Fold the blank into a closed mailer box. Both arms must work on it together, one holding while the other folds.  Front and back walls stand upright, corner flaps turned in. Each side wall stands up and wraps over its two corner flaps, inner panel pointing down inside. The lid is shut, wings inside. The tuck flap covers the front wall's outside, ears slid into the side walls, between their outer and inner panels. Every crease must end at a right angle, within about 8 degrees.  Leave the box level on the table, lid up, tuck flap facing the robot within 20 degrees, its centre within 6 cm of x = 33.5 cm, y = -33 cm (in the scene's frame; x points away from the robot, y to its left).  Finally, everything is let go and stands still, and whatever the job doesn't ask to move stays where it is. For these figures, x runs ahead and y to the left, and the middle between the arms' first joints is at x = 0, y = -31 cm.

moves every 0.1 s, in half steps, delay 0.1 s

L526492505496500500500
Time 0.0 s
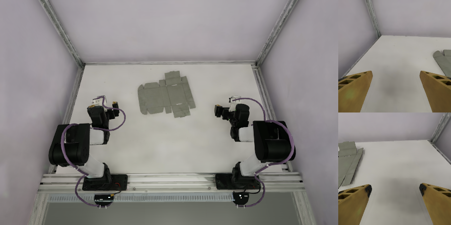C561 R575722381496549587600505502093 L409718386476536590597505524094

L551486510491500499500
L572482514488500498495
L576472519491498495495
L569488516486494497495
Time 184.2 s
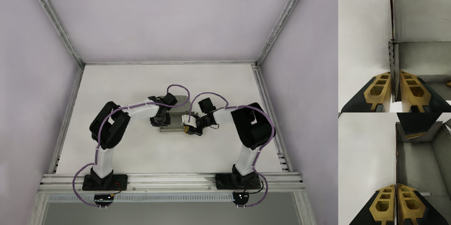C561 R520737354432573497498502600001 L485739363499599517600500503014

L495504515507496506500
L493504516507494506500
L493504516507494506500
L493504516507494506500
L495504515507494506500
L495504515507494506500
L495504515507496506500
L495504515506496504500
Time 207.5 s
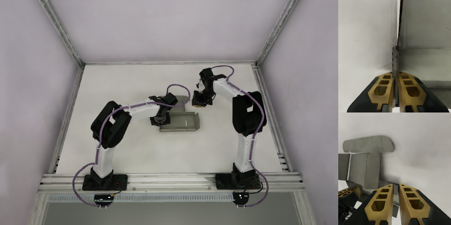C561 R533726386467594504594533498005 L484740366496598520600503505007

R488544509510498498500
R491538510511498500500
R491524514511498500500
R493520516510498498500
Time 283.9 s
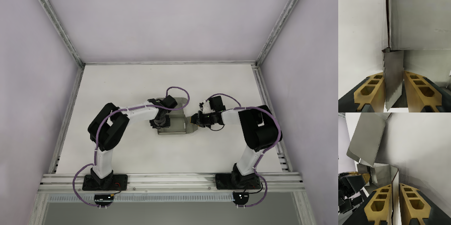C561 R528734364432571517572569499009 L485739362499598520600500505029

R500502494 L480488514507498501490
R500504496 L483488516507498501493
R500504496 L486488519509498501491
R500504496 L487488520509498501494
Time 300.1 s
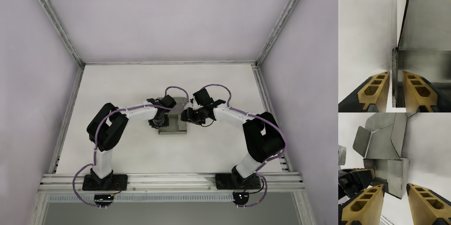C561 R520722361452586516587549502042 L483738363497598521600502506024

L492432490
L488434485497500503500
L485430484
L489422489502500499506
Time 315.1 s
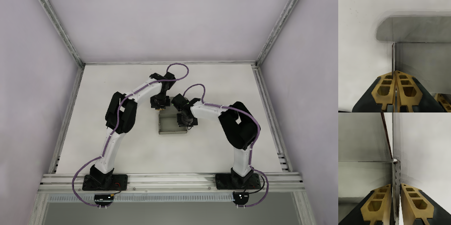C561 R519734362500599516600500504015 L483735384492600504600507506001

R501492497
R499492498
R497492499
R497492499
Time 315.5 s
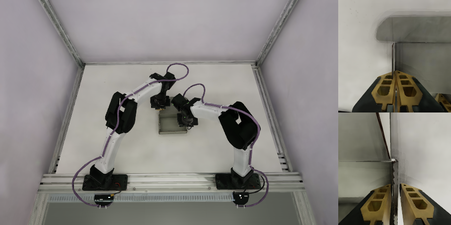C561 R520734361501599516600499503015 L483735384492600504600507506001

R497492499
R497492499
R497492499
R497492499
R498494501
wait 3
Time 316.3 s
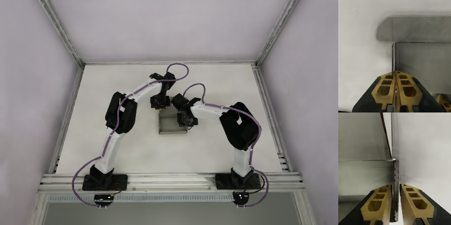C561 R519733361500599517600499503015 L483735384492600504600507506001

hold
R500502500500500500493
R500502500500500500493
hold
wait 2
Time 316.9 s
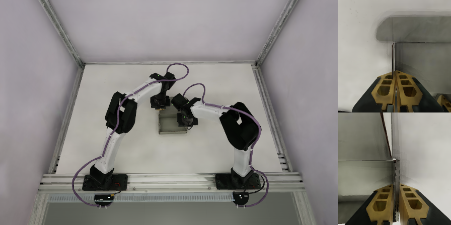C561 R519733361500599517600499503006 L483735384492600504600507506001

hold
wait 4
R500500500500500500519
R500500500500500500519
R500502500500500500512
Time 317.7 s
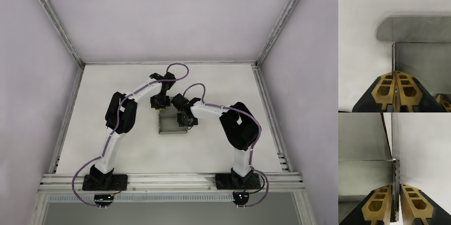C561 R519733361500599517600499503019 L483735384492600504600507506001

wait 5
R500472504503500503500
R499442509507500506500
R499440509507500506500
R500436511506500504500
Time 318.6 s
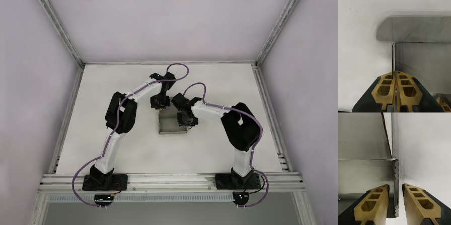C561 R519730362499598518600500503025 L483735384492600504600507506001

R505448507
R512456502497500497500
R513454499496500495500
R523456499496498512505
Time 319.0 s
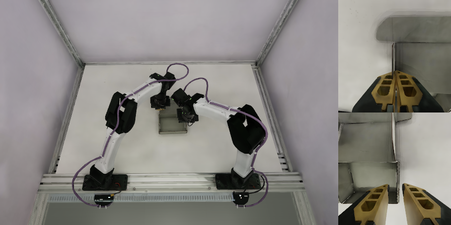C561 R518723363497598520600502503025 L483735384492600504600507506001

R536460499498496529505
R559458496497496536508
R568460497495494536506
R549468493495490532506 L503490503510500498500
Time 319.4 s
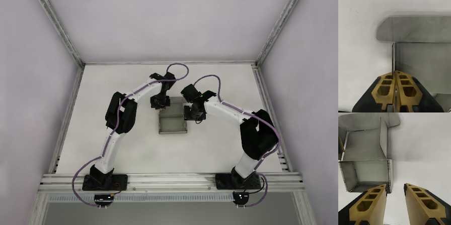C561 R527715362489597520599511500033 L483735384492600504600507506001

R535480484491488527500 L506482509520500496500
R530490473487486522500 L507474512528498495500
R532494468483488517500 L507470517535498495500
R519490484493484516500 L506482515534498499500
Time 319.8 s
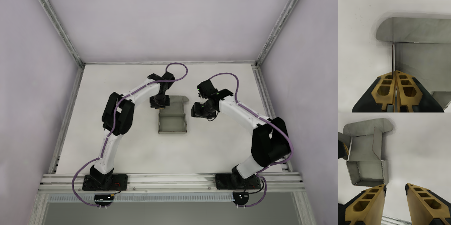C561 R535710362478596519597522500037 L483732385496599511600503506001

R503486501503478514500 L504494511529498503500
R488482518514474514500 L501500513527496504500
R484480530519472516500 L498504512526494505500
R486482536521466515506 L494500507533494506500
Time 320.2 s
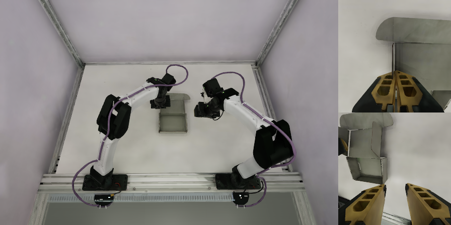C561 R537709362474595517597525506037 L484730385497597523600502506001

R489486537521462515506 L496494506539494506500
R488484539523456515505 L498488505543494506500
R485484545524454516500 L501484513547494505500
R485486545524452516500 L500486515549492504500
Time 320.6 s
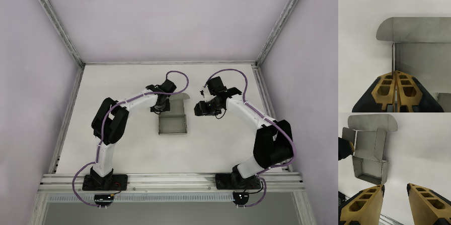C561 R538708365468593519594527522044 L483729383495593535600503506001

R484490545523450515500 L498488516549492504500
R485494538519450516500 L497486514551492503500
R488494529517450515500 L498482516551492503500
R490492519513450516505 L497480514553492503500
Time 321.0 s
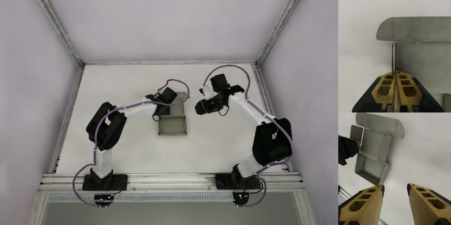C561 R539707368462590519587528542044 L483729382493585552600505506001

R492492512511450517505 L500478515553494505500
R489492511511450517500 L499476513553492503500
R490492513511450517500 L499474513555492502500
R488490518514450518500 L496474512550492502500
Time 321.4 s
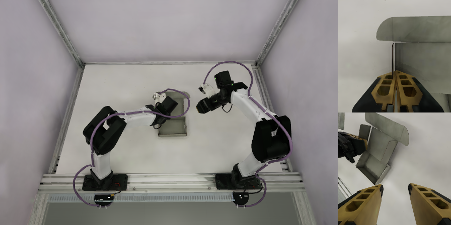C561 R539705371454587517575527560049 L483728382491574567600505508001

R487486522516450519500 L496476510546494503500
R489486522517450521500 L496484510543494505500
R488486520517450521500 L494492507539494506500
R490488519517450521506 L492506501535494507500
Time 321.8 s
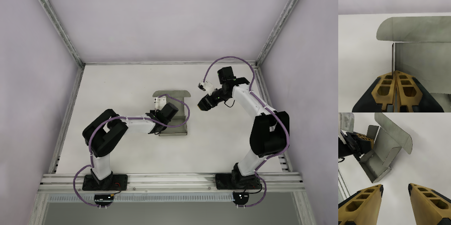C561 R539702375447584516560524577049 L483726382491560579600504509001

R488488518517450521506 L488520498532494511500
R490488517515450522505 L488518498530494512500
R489488515515450522500 L488518498528494510500
R491488514515450522500 L490516496525496509500
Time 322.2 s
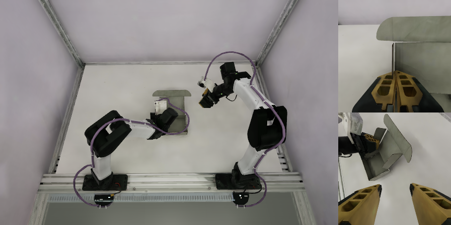C561 R539700380441580512541517590055 L483724383490548587599503510001

R492490512513452523500 L489516494525496509500
R493490509513452523500 L490516491524496507500
R493490509511452523500 L489514489524496507500
R495490509511452523505 L489514489523496508500
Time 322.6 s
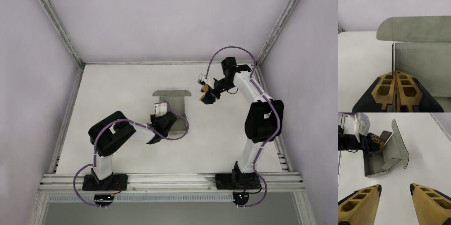C561 R539697384436576507520508598055 L483723383489538592599503511001

R494490507510454524505 L489512489523496508500
R468498511506466519500 L490508491517494506500
R441504515502478516500 L491506493512494504500
R420510521499488513500 L489502494510494503500
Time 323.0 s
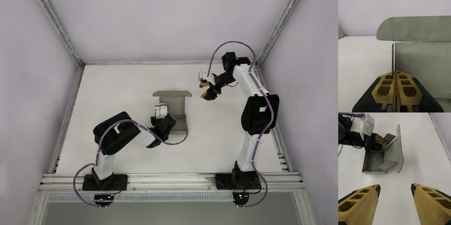C561 R538695389433574501502500600060 L484722382489529595599502510001

R425512517496490512500 L489506494506494504500
R420514525494496511500 L486510493504494505500
R426518531490502508500 L486512493504494505500
R429520533490504506500 L486512493504494505500
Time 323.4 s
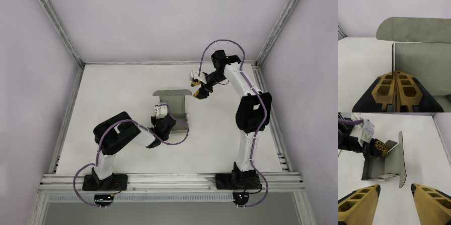C561 R528695390432574498496499600060 L484721382490528595599501511001

R431522526487504505500 L486512493504494505500
R441522519485504506500 L486514493504494505500
R451520517485504506500 L486514493504494505500
R458522514485502506500 L488514492502496506500
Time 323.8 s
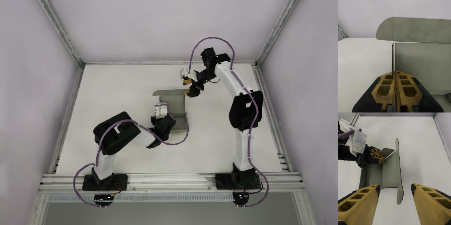C561 R518695393433574497497502600060 L484721383489527596599501511001

R464522512485502506500 L490518491500496506500
R469524508487500505500 L490518491500498506500
R473524502485500506500 L491518493500498506500
R477524501485500506500 L491518493500498506500
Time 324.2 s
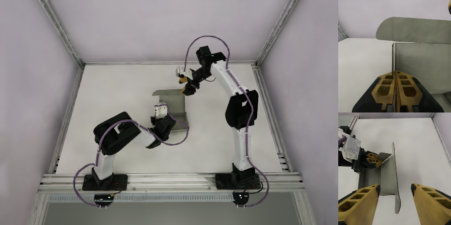C561 R513695395432573497498503600060 L484720382489526596599500512001

R484518498484500509500 L491520493500498506500
R491514493483498511500 L491520493500496504500
R493514492483498511500 L491520493500496504500
R493514492485498512500 L491520493500496504500
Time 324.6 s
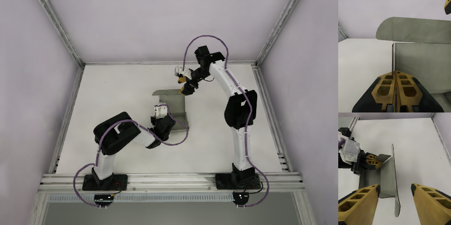C561 R512695395432573496499504600060 L484720382489526596599501511001

R491516495485498512500 L491520493500496504500
R491516495485498512500 L491520493500496504500
R492516497485498512500 L491520493500498504500
R492516497485498512500 L491520493500498504500
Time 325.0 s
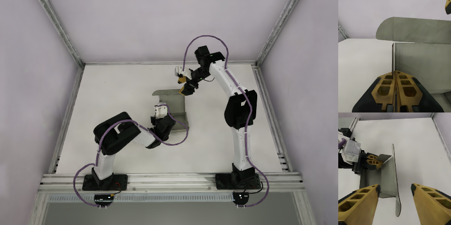C561 R512695395432573496499504600060 L484720382488526596599501512001

R492516497485498512500 L491518493
R491516495485498512500 L493514494
R492516497487498510500 L494514496
R491516495487498510500 L494514496
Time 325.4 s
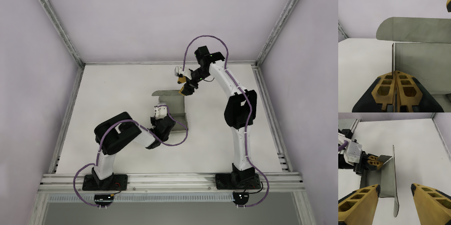C561 R512695394431572495498505600060 L483721382488526596599501512001

R492512497488498509500 L494514496
R494510496488498509500 L494514496
R494510496490498508500 L494514496
R494510496490498508500 L496512495
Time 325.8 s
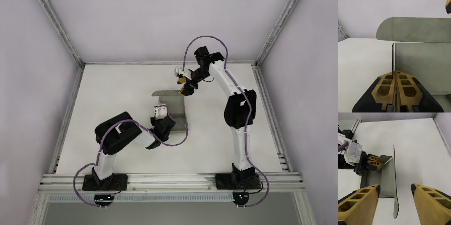C561 R512696394431572494498506600060 L483721382488526596599501512001

R494510496490498508500 L496506495
R495510498490498508500 L499504496
R495510498490498508500 L497504497
R494510496490498508500 L499504498
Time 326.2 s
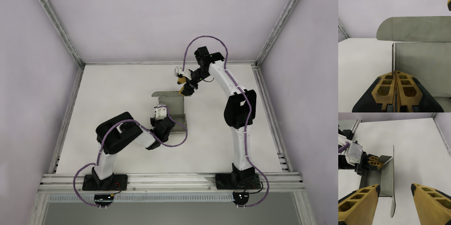C561 R512696394431572494498506600060 L483722382487525596599502513001

R492510497490498508500 L499504498
R492510497490498508500 L499504498
R495510498490498508500 L499504498
R495510498490498508500 L499504498
R495510498490498508500 L499504498
R493510499490498508500 L499504498
R493510499490498508500
R494508496492498507500 L497504499
R496504495494498507500
R497502497494498507500
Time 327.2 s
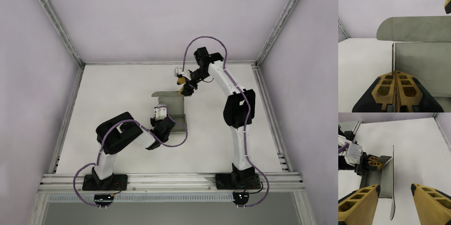C561 R511696394430571492498508600060 L483722382487525596599502513001

R497504497496498506500
R497504497495498504500
R497504497495498504500
R497504497495498504500
R499504498496498506500
R497504499496498506500
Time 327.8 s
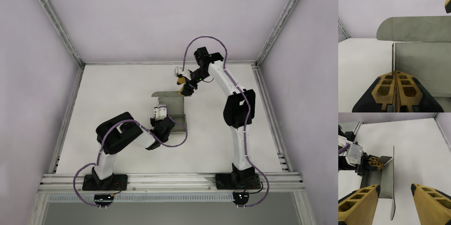C561 R511696394430571492497509600060 L483722382487525596599502513001

R497504499495498504500
R499506498
R499506498
R499504498
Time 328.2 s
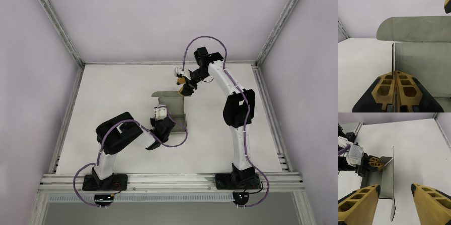C561 R511696394430570491497509600060 L483722382487525596599502513001

R499504498
R494526496499498498500
R490548496500498494500
R490548497500500494500
R487550499503500490500
R481546501504498490500
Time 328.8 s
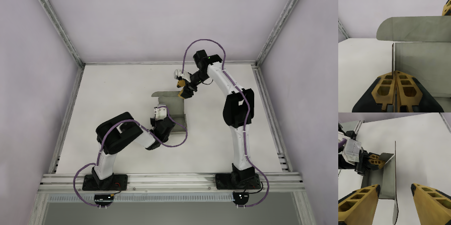C561 R511701393431572489498513599060 L483722382487525596599502513001

R484538502505498491500
R486540501504500490500
R487546501502500488500
R489546500502500488500
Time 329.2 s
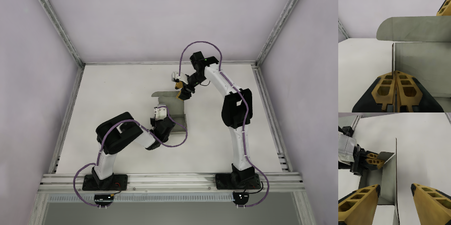C561 R509703392434574489497511599060 L483722382487525596599502513001

R490526502504500494470
R494510500504500499470
R497508503502502499483
R497510503
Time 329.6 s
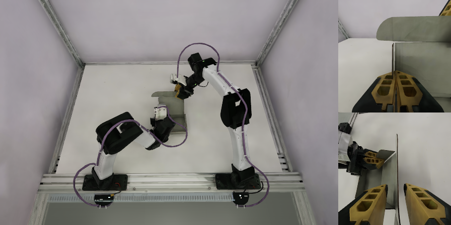C561 R508705391436576489497511599031 L483722382487525596599502513001

R497512503
R497510503
R499510503
R497510503
R497510503
R497510503
R497508503
R499510503
R497510503
R497508503
R497508503
R497508503
R497508503
R497508503502500499470
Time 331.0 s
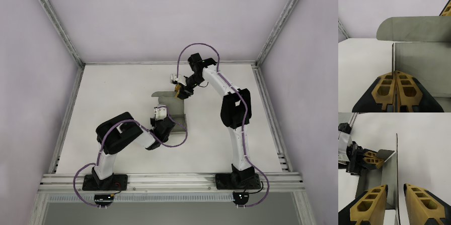C561 R508705391436576489497512599031 L483722382487525596599502513001

R497508503502500499470
R499508503502500499489
R499508503
R497508503
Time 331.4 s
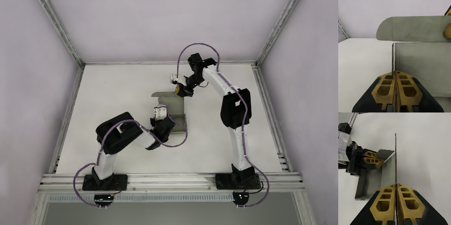C561 R508705391436576489497512599001 L483722382487525596599502513001

R499508503
R497508503
R499508503
R499508503
R499508503
R499508503
R497508503
R499508503
R499508503
R499508503
R499508503
R499508503
R499508503
R499508503
R499506503 L500500500500500500530
R499506503 L500500500500500500530
R498504501 L503494503502498499519
R498500494 L513480510506498493500
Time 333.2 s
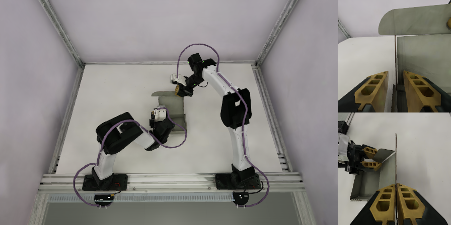C561 R508706393436576491497509600001 L481725380487528595599507512029

R500500494 L513476512507498491500
R499498492 L513474512509498490500
R498498490 L516474513508498488500
R498498490 L516472513510498487500
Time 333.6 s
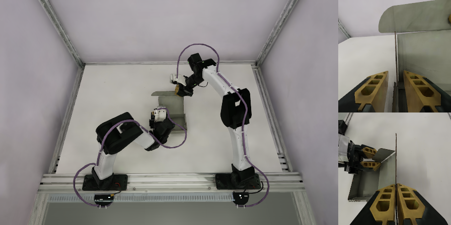C561 R508707393436576492498508600001 L481726380486529595599509512029

R498498490 L515458494508498488500
R498498490 L511444474506498489500
R498498490 L512436461508496488500
R498498490 L515418457514494481500
R498498490 L518424463515492477500
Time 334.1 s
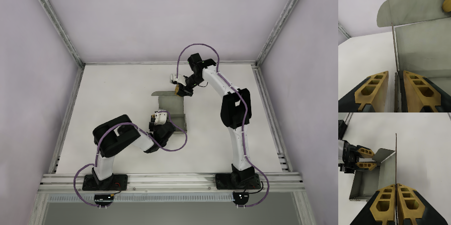C561 R508707393436576492498508600001 L481727374488533594599515508029

R501498491 L510440461510488477500
R501498491 L509450462507488476500
R501498491 L511450463507488474500
R501498491 L519442467507488469495
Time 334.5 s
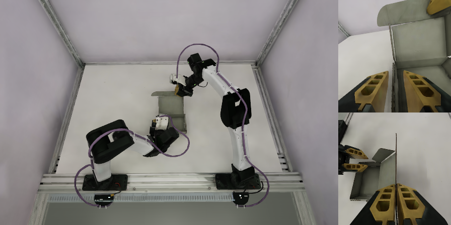C561 R507707393436576492497508600001 L483726366490537592599515505029

R501498491 L526436468508488467495
R501498491 L530442467506490467495
R501498491 L533446465504492466500
R500498494 L533452463500492468500
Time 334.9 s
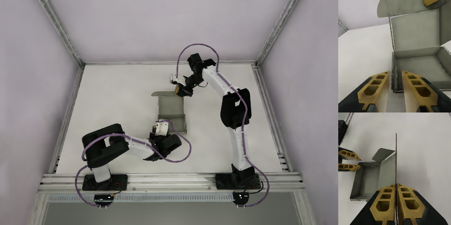C561 R508707393436576492498509600001 L483727357491544590599514504024

R500498496 L534458461497492467500
L536458460497492467500
L535458458497492467500
L528484478503492471500
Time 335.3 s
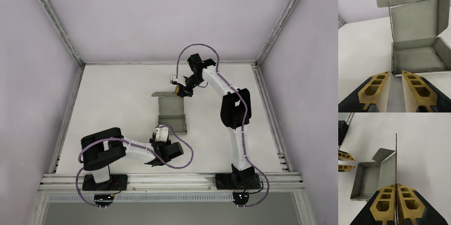C561 R508707392436576491498510599001 L484729349491550586599512503023

L525508499511490474500
L526504511514490475500
L526512511515492477500
L534500515517492472500
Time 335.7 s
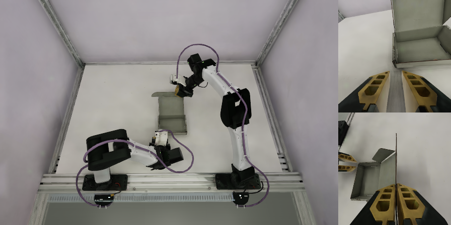C561 R508707392436576491498510599001 L482735345489552584599514505023

L541502516518494469500
L542506518519494471500
L539498528515494473500
L537492533511496474500
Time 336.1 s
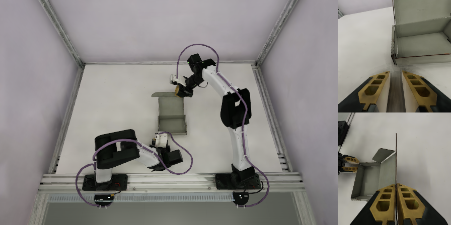C561 R508707392436576490498511599001 L482740346488551585599512506023

L533492530506498478500
L529494529505498481500
L527496530504500483500
L526496526505500485500
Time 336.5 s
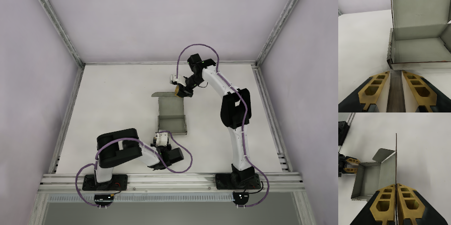C561 R508707392436576490497511599001 L484740348490549587599507507023

L525488520506500487500
L529478512508500488500
L526478511506500489500
L526478511508500488500
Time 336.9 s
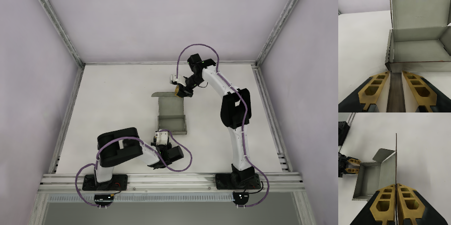C561 R508707392436576490497511599001 L485740350491549587600506507023

L526478511507500486500
L526478511507500486500
L526480511507500486500
L526480511507500486500
L526480511506500487500
L526480511506500489500
L526480511507500486500
L526478511507500486500
L526478511507500486500
L524480512507498486500
L526480511507498486500
L526480511507498486500
L526480511507498486500
L526478511507498486500
L526480511507498486500
L526480511507498486500
L526478511507498486500
L526478511507498486500
L526480511507498486500
L526480511507498486500
L526478511507498486500
L526480511507498486500
L526480511507498486500
L524478512507498486500
L524480512507498486500
L526480511507498486500
L526480511507498486500
L526478511507498486500
L526478511507498486500
L526480511507498486500
L526480511507498486500
L526478511507498486500
L526480511507498486500
L524480512507498486500
L524478512507498486500
L526478511507498486500
L526480511507498486500
L526480511507498486500
L524480512507498486500
L526478511507498486500
L526478511507498486500
L526480511507498486500
L526480511507498486500
L526478511507498486500
L526478511507498486500
L524478512507498486500
L524480512507498486500
R500480489504500500500 L526480511507498486500
R502458478510500503500 L526480511507498486500
R501456465511500500500 L526478511507498486500
R502452456511500500500 L526478511507498486500
R500460457513500499500 L526480511507498486500
